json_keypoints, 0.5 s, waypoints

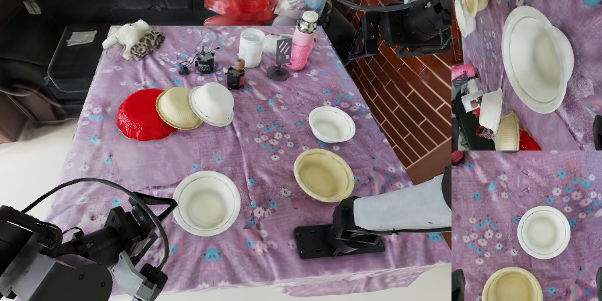R 277 -350 308, 49 2 -87, 2 -100 -1, 98. L 32 77 130, 49 -65 -57, -33 47 -82, 98. Camera -101 -13 561, 55 -8 -83, -8 -100 5
{"right": {"points": [218.7, -352.1, 412.5, 275.9, -291.2, 308.0, 278.4, -409.3, 307.4]}, "left": {"points": [-27.8, 155.8, 198.3, 12.3, 104.8, 81.5, 50.9, 49.8, 177.9]}}

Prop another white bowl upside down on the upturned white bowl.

{"right": {"points": [218.6, -352.0, 412.6, 275.9, -291.1, 308.2, 278.4, -409.3, 307.5]}, "left": {"points": [-12.7, 137.9, 165.0, 26.9, 92.2, 45.6, 66.9, 33.3, 140.0]}}
